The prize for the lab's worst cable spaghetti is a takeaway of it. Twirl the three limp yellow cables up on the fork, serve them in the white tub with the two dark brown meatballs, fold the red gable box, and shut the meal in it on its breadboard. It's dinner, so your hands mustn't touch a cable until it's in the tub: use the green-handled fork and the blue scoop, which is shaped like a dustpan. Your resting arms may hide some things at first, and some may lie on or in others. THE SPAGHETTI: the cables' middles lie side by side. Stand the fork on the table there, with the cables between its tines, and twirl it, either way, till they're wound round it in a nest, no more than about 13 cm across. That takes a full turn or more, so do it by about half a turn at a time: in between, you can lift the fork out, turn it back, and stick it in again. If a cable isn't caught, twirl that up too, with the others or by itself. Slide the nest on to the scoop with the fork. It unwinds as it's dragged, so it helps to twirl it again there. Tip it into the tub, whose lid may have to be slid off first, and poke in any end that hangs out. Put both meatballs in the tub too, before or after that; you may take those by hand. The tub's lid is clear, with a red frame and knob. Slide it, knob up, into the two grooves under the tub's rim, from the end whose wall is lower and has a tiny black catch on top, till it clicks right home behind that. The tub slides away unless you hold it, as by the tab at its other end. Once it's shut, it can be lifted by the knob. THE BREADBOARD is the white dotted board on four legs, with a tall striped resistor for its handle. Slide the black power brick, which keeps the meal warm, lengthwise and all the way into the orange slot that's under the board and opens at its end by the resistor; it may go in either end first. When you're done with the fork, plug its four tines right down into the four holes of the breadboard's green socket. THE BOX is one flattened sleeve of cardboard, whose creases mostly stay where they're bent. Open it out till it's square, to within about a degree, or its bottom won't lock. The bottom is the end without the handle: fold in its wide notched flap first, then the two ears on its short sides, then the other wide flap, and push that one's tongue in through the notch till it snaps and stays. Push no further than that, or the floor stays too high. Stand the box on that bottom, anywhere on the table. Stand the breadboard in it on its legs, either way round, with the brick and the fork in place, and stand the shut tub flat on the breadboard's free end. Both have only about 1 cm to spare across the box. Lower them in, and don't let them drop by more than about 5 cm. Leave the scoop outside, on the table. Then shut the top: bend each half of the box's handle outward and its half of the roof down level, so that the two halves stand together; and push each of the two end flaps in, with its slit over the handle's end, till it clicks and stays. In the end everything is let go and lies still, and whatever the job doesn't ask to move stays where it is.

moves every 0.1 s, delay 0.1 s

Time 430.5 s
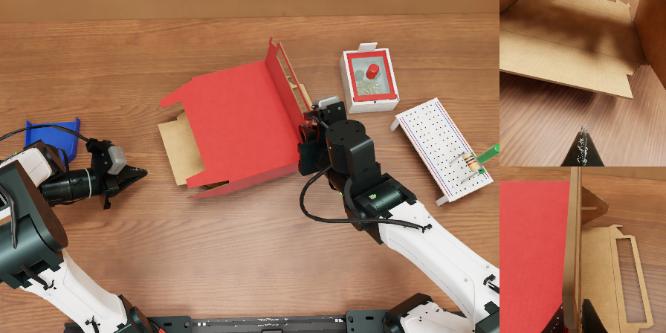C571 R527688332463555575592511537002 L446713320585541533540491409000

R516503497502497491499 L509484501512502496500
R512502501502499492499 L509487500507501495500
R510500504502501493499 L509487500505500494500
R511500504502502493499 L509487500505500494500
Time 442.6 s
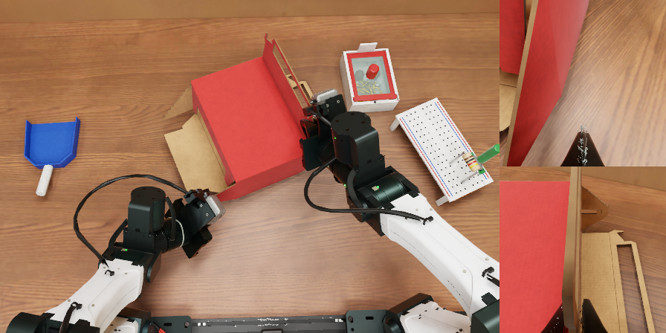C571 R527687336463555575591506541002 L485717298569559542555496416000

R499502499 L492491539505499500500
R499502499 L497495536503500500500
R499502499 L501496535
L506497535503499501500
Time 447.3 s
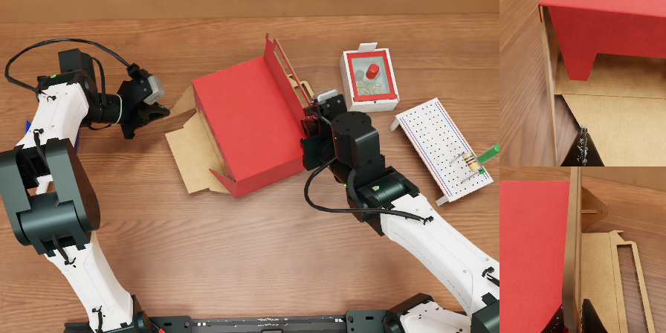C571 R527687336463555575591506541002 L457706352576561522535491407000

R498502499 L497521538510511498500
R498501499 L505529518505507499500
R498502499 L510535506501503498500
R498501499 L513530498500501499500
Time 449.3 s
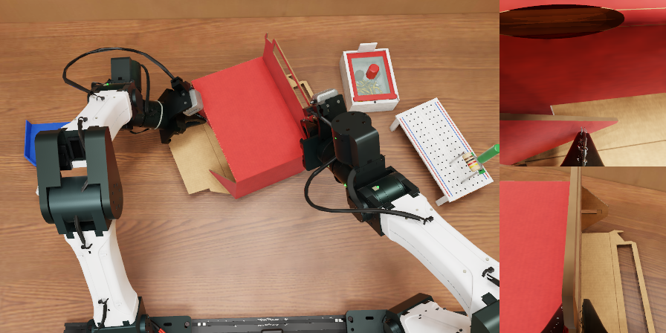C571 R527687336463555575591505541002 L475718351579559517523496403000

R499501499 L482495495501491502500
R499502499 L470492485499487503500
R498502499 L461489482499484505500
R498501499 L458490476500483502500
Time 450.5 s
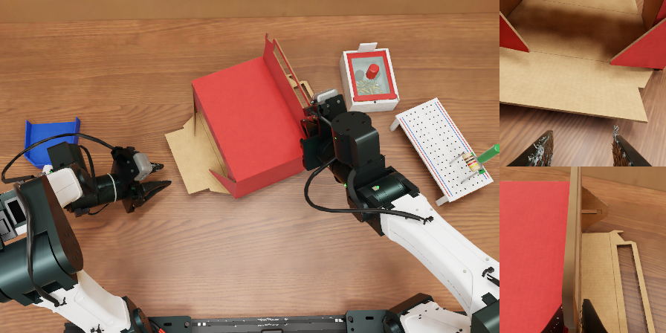C571 R527687336463555575591505541002 L456717317582541539545494411039

R499501499 L490518497506501498500
R499502499 L493511502505501500500
R498501499 L494507503
R498502499 L496503504
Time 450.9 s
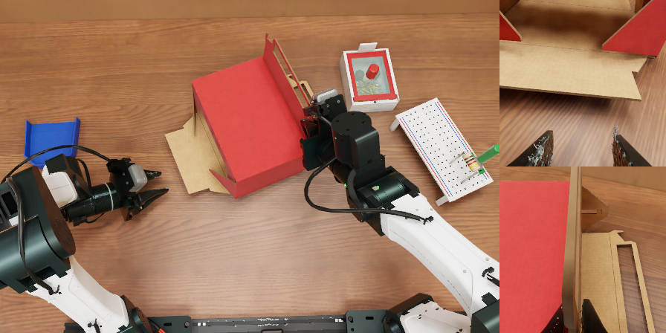C571 R527687336463555575591505541002 L455721316584539539543497410039

R499501499 L497500504502500500500
R499502499 L497500504
R498501499 L497501504
R499502499 L496500504
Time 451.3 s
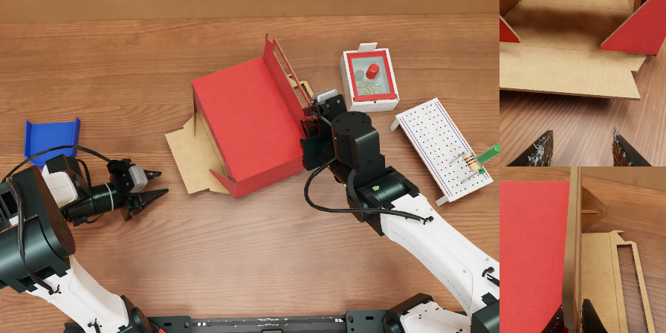C571 R527687336463555575591505541002 L455721316584538539542498409039

R498501499 L496500504
R498502499 L496501505
R499502499 L496501505
R499502499 L496501505
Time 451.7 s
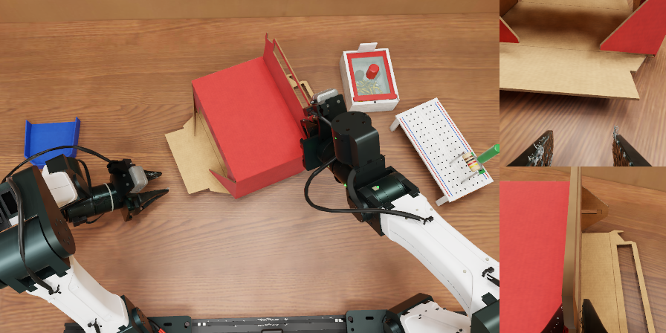C571 R527687336463555575591505541002 L455720315584538539542498409039

R499502499 L496500505
R498502499 L496501505
R498502499 L496501505
R499502499 L496501505
R499502499 L496501505
R499502499 L496500505
R498502499 L497501505
R499502499 L497502503
R499502499 L498502502
R499502499 L498502502
R498502499 L502509503498499499500
R499502499 L507516504496500498500
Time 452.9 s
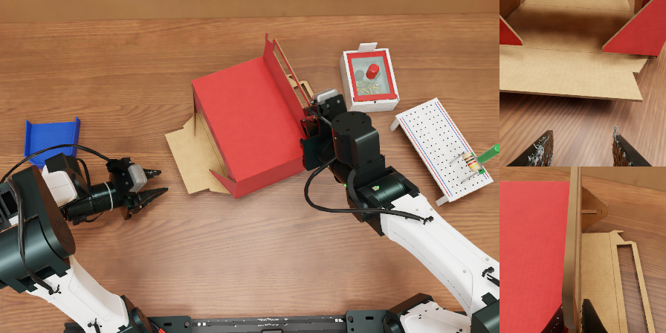C571 R527687336463555575591505541002 L454720317584538540542501409039

R499502499 L510520503495500497500
R499502499 L513521501493500496500
R498502499 L514518501494499497500
R499502499 L515516500492499496500
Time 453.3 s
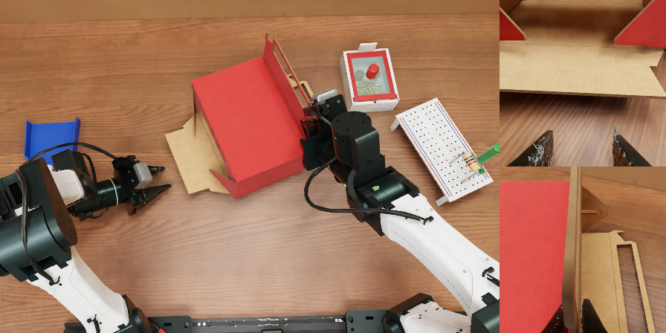C571 R527687336463555575591505541002 L456724320584538540542503409039

R499502499 L516511499492499497500
R499502499 L516507500493499498500
R498502499 L516505500493498498500
R498502499 L516503501493498499500
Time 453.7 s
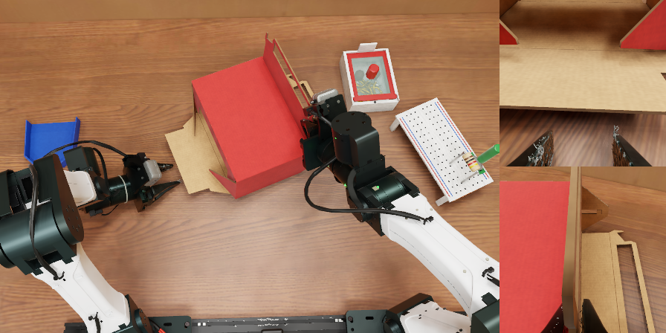C571 R527687336463555575591505541002 L460726322584537539541504409039

R499502499 L514503501493498499500
R499502499 L513502501493498499500
R499502499 L508502500494497500500
R499501499 L504502498495497500500
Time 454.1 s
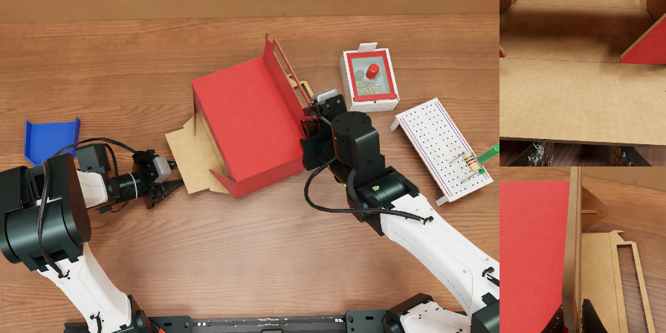C571 R527687336463555575591505541002 L465726323585537539541501409039

R499502499 L501501498497498500500
R498501499 L500500499
R499502499
R499502499
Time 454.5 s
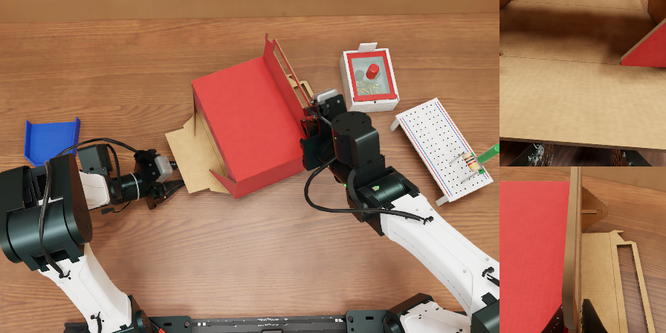C571 R527687336463555575591505541002 L465727323584537539542499409039

R498501499
R498501499
R498501499
R499501499
R499501499
R498501499
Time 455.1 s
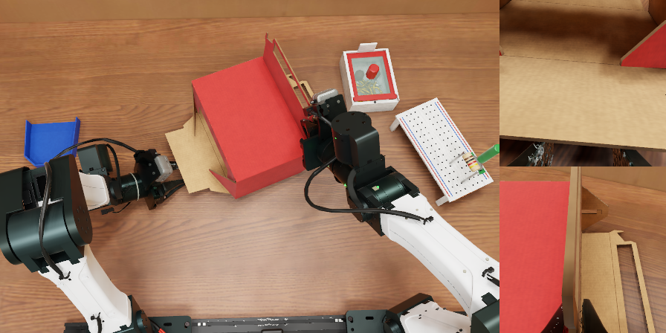C571 R527687336463555575591505541002 L465726323584538539543498410039

R498501499
R499502499
R499501499
R499502499
R498502499
R498502499 L503494502
R499502499 L506487503
R499502499 L508481504
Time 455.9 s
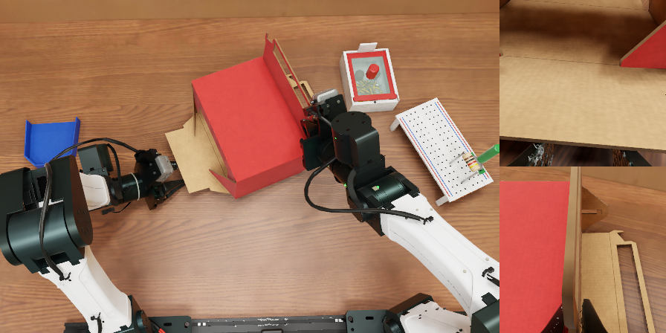C571 R527687336463555575591505541002 L466726323584538539543498410039

R498502499 L509479504
R498502499 L509478504
R498502499 L508478504
R499502499 L509479505
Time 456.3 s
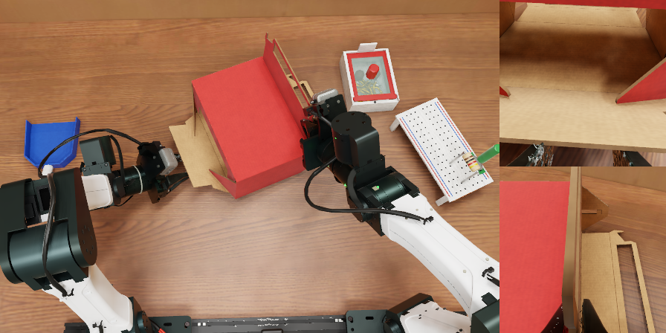C571 R527687336463555575591505541002 L469719325584538539542501409039

R499501499 L512480507498499499500
R498502499 L516479509
R498501499 L517478510
R495504496498497501499 L518479512500500497500
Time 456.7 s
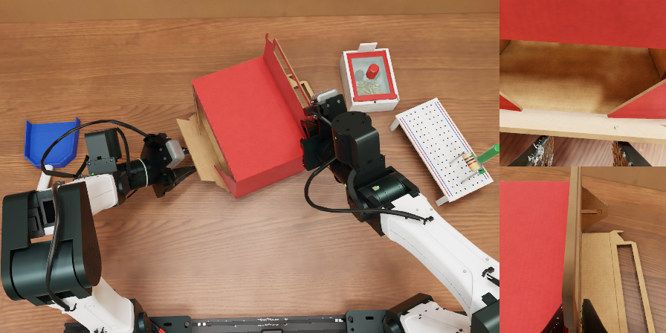C571 R527687336463555575591505541002 L473713327583540540543501410039

R492506494497496501499 L518480514
R491509492496495501499 L519483515
R489510491496494501499 L518485516
R490509492496495501499 L517490515
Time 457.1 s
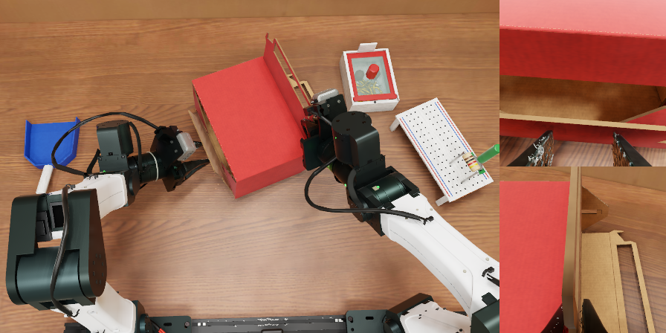C571 R527687336463555575591506541002 L478710329583540540543500410039

R491509492496495501499 L516494514499500498500
R493507494497496501499 L514498513
R495504496498497501499 L513500513
R495504496498497501499 L512502512
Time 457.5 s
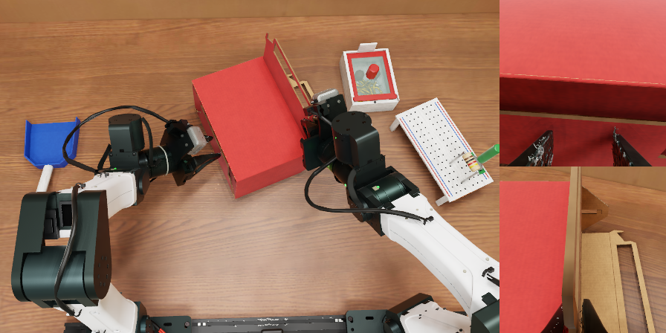C571 R527687336463555575591506541002 L483708331583538540543501410039

R494505496498497501499 L512503512
R493504495498496500499 L514504512
R493505495498496500499 L515504512
R493504495498496500499 L516504511
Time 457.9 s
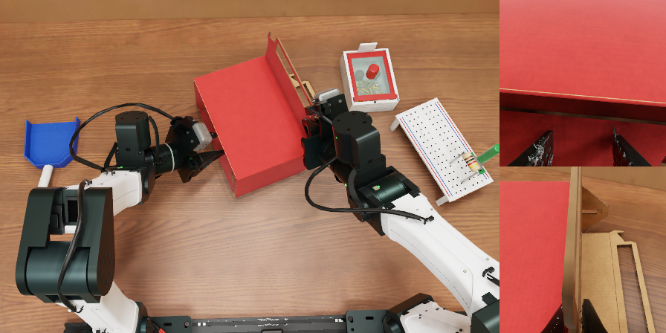C571 R528687336464555575592506539002 L486708333583538540543500410039

R492504495498495500499 L516504511
R492504495498495500499 L511504509
R492504495498495500499 L508503508
R492504495498495500499 L506502503
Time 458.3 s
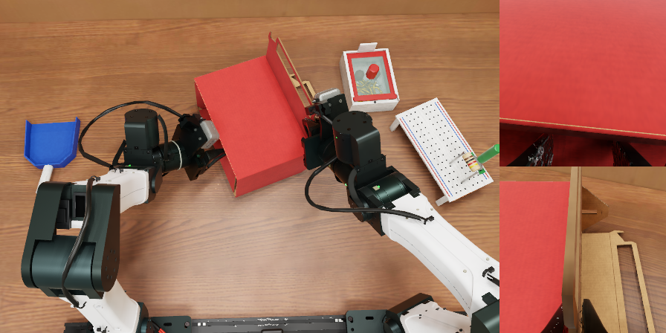C571 R528687336464555575592506539002 L489709334583539540544499410039

R492504495498495500499 L505501500
R492504495498495500499 L505501500
R492504495498495500499 L505502500
R492504495498495500499 L505502500
R492504495498495500499 L505502500
R492504495498495500499 L505502500
R492504495498495500499 L505502500
R492504495498495500499 L505502499
R492504495498495500499 L504501499
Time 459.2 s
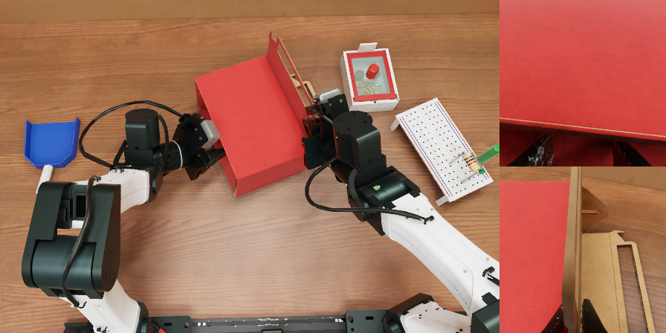C571 R528687336464555576592506539002 L489709334583539541544500410039

R491504495498495500499 L503501499
R491504495498495500499 L503501499
R491504495498495500499 L503501499
R491504495498495500499 L503501499
R491504495498495500499 L503502499
R491504495498495500499 L503501499
R491504495498495500499 L503501499
R491504495498495500499 L503501499
R491504495498495500499 L503501499
R492504495498495500499 L503501499
R491504495498495500499 L503501499
R491504495498495500499 L502501499
R492504495498495500499
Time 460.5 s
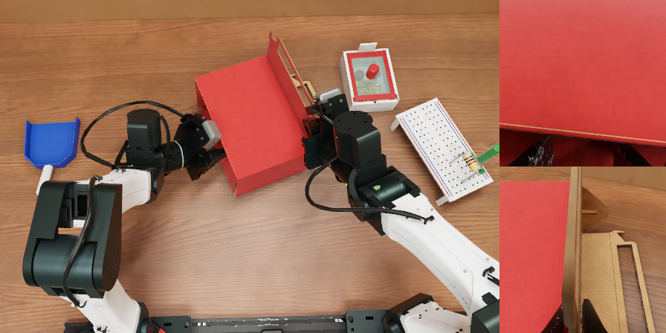C571 R528687336464555576592506539002 L490709334583539540544499410039

R492504495498495500499
R491504495498495500499
R494499498500496500499 L489498495500501498500
R497495501502498500499 L478497490
R496495501 L463496486501500497500
R496496500 L450494485503499498500
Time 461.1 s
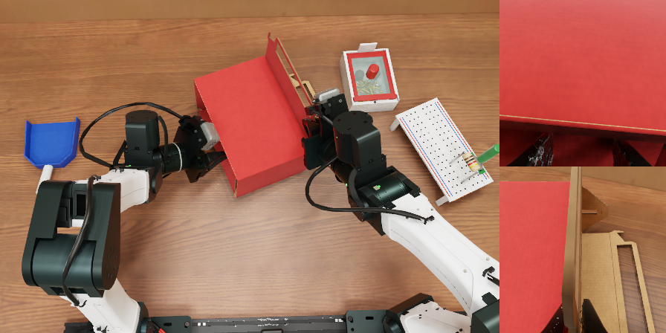C571 R528687336464555575591506540002 L487710332585538537542494409039

R496499499 L442487488507498500500
R496502498499498500499 L441481493512499501500
R496502498 L441482496515499502500
R496501498 L441485496516499502500
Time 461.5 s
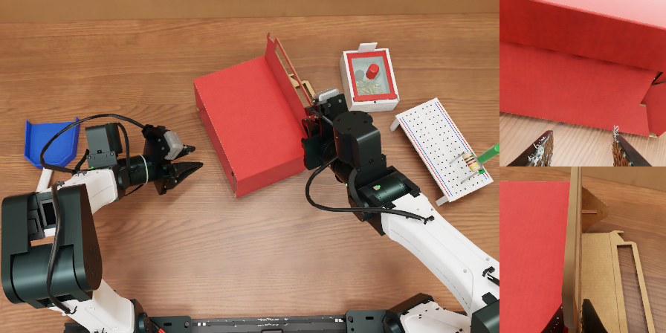C571 R528687336463555575591505540002 L471710326585538537544486412039

R496501498 L441488493515500503500
R496500499 L441492492516500504500
R496501499 L446496494518501506500
R496501499 L451498494518501508500
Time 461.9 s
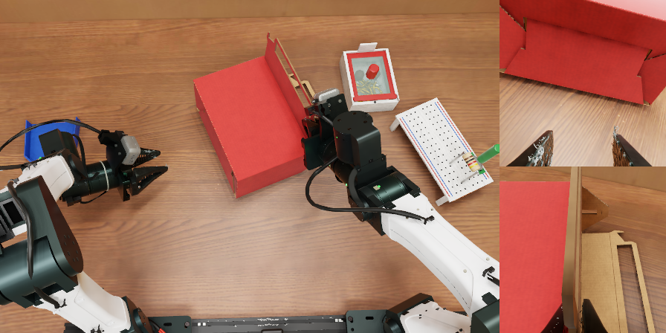C571 R528687336463555575591505541002 L452707322586533540546484413039

R496501499 L461500494516501509500
R496501498 L467501494513501509500
R496501498 L478502495509501507500
R496501499 L484504496506501506500
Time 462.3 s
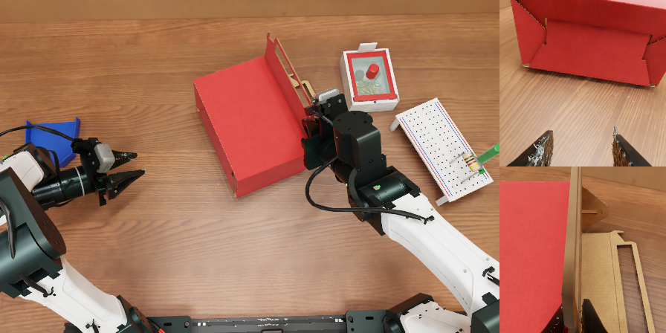C571 R528687336463555575591505541002 L444706321585532542546494412039

R496500499 L492503495503501505500
R496501499 L495502494501500504500
R496501499 L495502494500500503500
R496501499 L495502494499500503500
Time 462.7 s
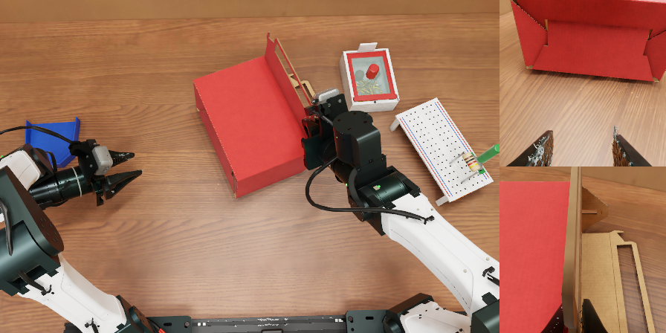C571 R528687336463555575591505541002 L444706321585532542545498411039

R496501498 L494502494499499503500
R496501498 L494502494499499503500
R496501499 L494502494499499503500
R496501499 L494502494499499503500
R496501498 L494502494499499503500
R496501498 L494502494499499503500
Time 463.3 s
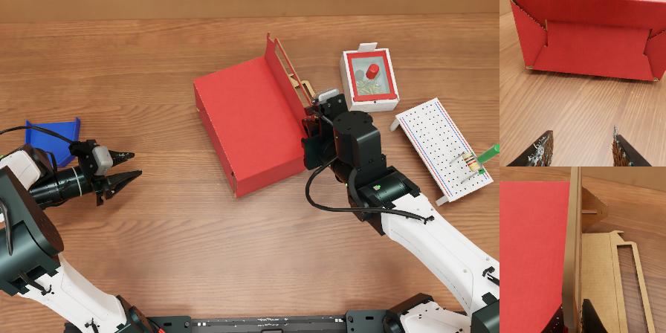C571 R528687336463555575591505541002 L444706321585532542545499411039

R496501498 L495502494
R496501499 L496500495
R496501499 L497499496
R496501498 L499498497
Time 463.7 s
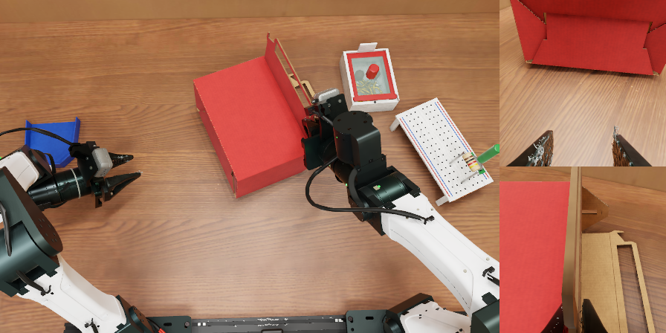C571 R528687336463555575591505541002 L443707320584534542545499411039

R496501498 L499498497
R496501499 L499498498
R496501499 L499497498
R496501498 L499497498
R496501498 L499497498
R496501498 L499497498
R496501499 L499497498
R496501499 L498498498
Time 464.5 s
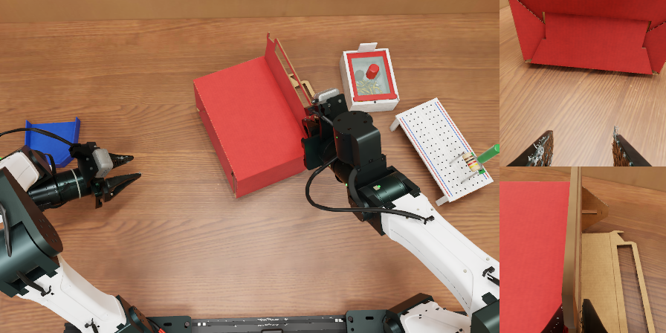C571 R528687336463555575591505541002 L443707320584534541545499410039

R496501498 L498498498
R496501498 L499498498
R496501499 L499498499
R496501499 L499498499
R488487497503498497499 L499498499
R480473494506497494499 L499498499
R476462493509499491499 L499498499
R475451494512500491499 L499499499
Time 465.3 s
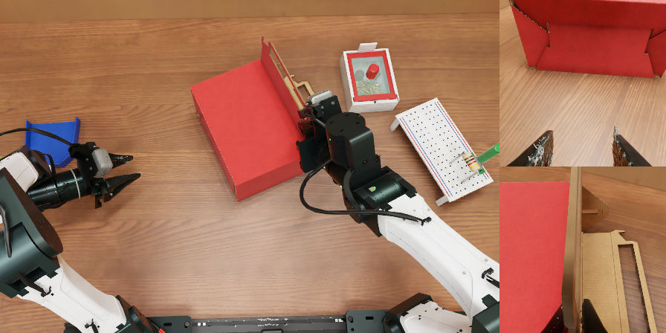C571 R525687335466557575591500542002 L443707320584534542545499411039

R474445492515499489499
R473441490517498486499
R473442489518498484499
R473445489518498482499
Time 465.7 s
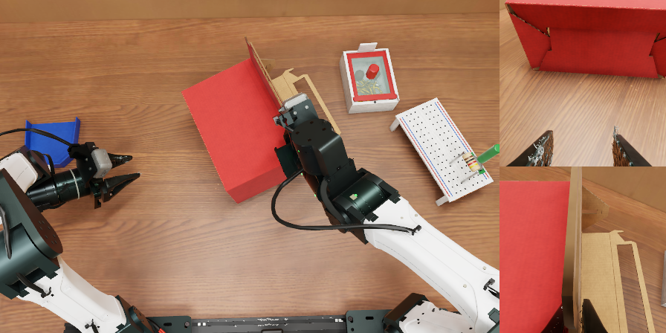C571 R518680330475557578589481542002 L442706319584534542545499411039

R475446489519499482499
R477446490520499482499
R486458489520500480499
R493469488520501478499
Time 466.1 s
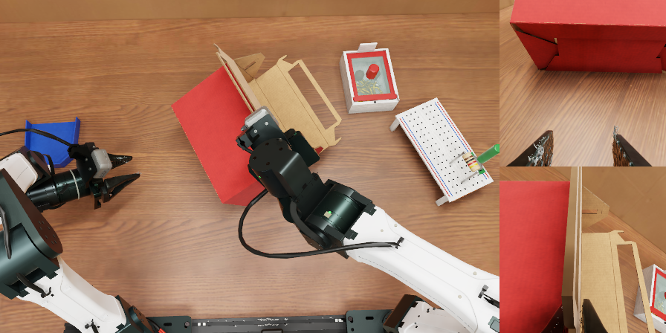C571 R510673324482552584578456544002 L442706319584534542545499411039

R498476489520501477499
R501481489520502477499
R504485488519503475499
R506489487519503473499
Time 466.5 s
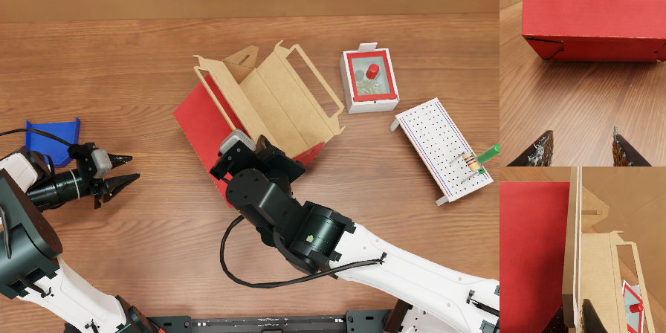C571 R506671319488540591564433538003 L442706319584534542545499411039

R505495486518503471499
R505501485517503470499
R502509483516503471499
R501516482516503471499
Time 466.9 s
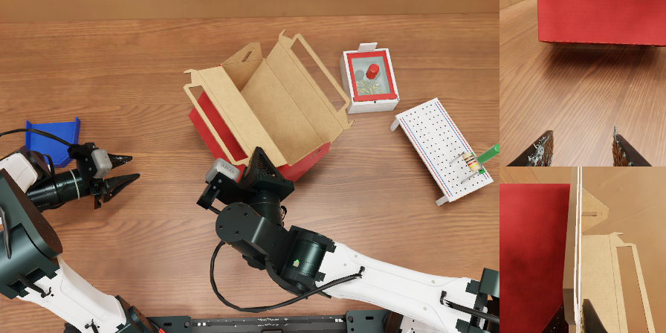C571 R504673314494524597545414524003 L442706319584534542545499411039

R500520483513504474499
R500523485509504475499
R500520489505504481499
R501516492502505486499
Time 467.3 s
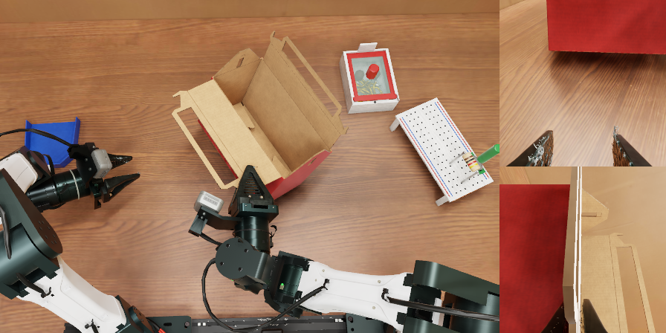C571 R500681308497510599520402510002 L442706319584534542545499411039

R497506495502505497499
R489488496503503508499
R485489496502502509499
R483492495501501508499
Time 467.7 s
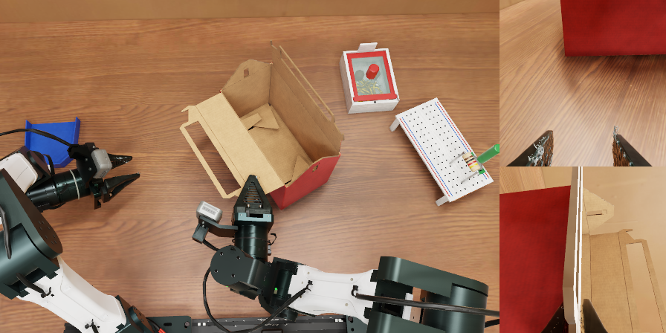C571 R502686307502510599511401510002 L442706319584534542545499411039

R482489495499499513499
R481486495497497517499
R483485496493496522499
R485484497491496526499
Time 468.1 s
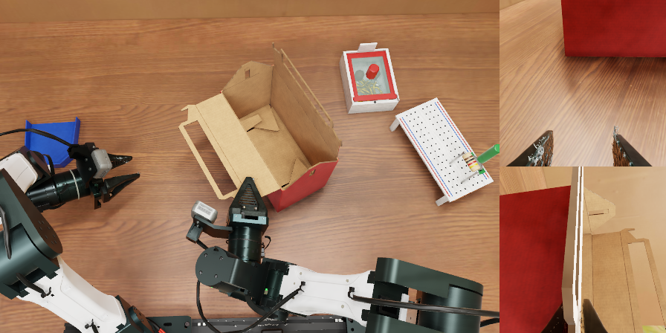C571 R501686306505512599514402511003 L442706319584534542545499411039

R485484498491496529498
R483485500491496529498
R482486499493495525528
R482487500495495521528
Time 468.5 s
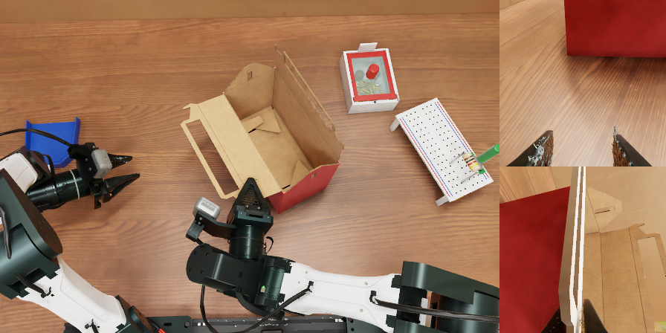C571 R501686305505520598524405519008 L442706319584534542545499411039

R483483501498496519517
R486479501500498517500
R488477502501499515500
R489477502501499515500
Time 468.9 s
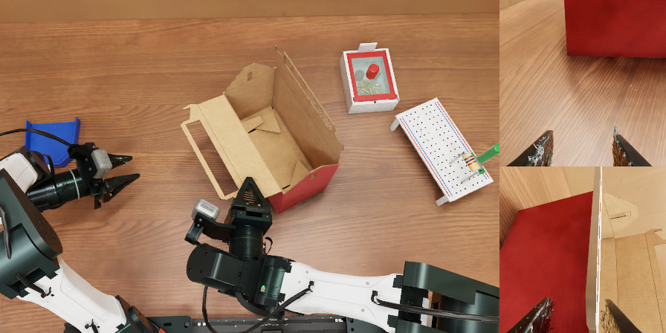C571 R500688305500525597526407524029 L442706319584534542545499411039

R492479491504493514500
R494481480506487514500
R498478469508479511500
R495474461510473510500
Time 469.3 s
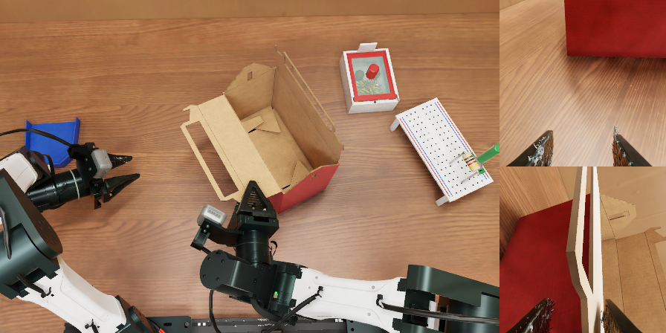C571 R502689301490520597533408522029 L442706319584534542545499411039

R499471463508472512500
R503471467506472513500
R513468489496483522500
R520465507487492530500
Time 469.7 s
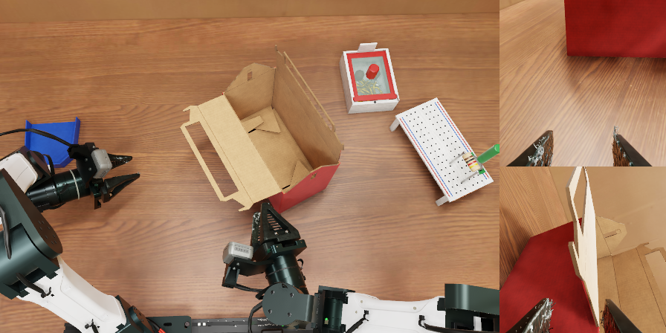C571 R507688292468515594532409525029 L442706319584534542545499411039

R524456518480498542505
R523448521478500551505
R521447520478500554505
R518444520478500554500
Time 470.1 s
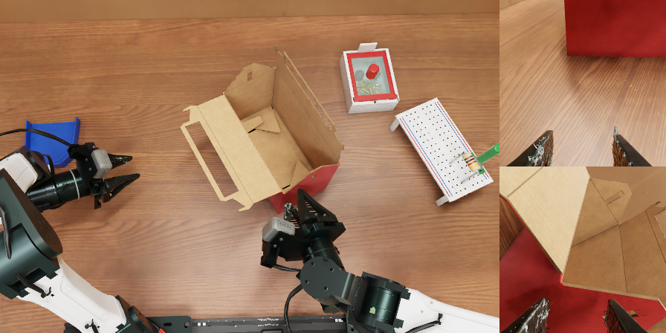C571 R523686299470529591549423540034 L442706319584534542545499411039

R517444518480499553500
R515444517481498551500
R509449515484496546500
R503453513487494540500
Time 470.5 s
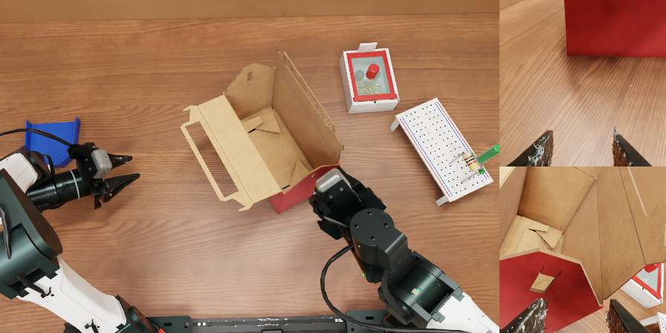C571 R538682308472542586579459546036 L442706319584534542545499411039

R495454508492492534500
R492453505497492529500
R487454501502492522500
R486455500505493516500
